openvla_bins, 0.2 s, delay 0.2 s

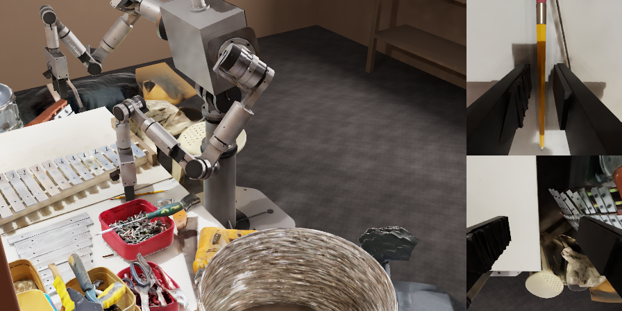R -679 -254 2283, -1 86 51, -53 -44 73, 72. L -335 125 1874, -1 85 52, -27 -50 82, 22. Camera 1080, 0 -85 -52

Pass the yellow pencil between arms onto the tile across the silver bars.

128 128 128 128 128 128 255 128 129 127 128 130 129 9
